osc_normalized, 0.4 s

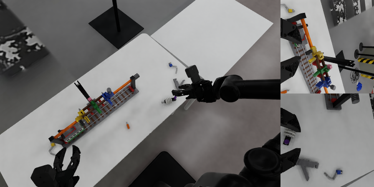R 393 -432 137, 58 -1 -81, -18 -98 -11, 38. L 487 172 318, 71 -39 -59, -49 -87 0, 26. Camera 242 6 1053, 28 -27 -92, -69 -72 0

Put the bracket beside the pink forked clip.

[-0.024, -0.196, -0.175, 0.000, 0.117, -0.261, 0.07, -0.256, 0.201, -0.135, -0.004, -0.039, -0.110, 0.35]
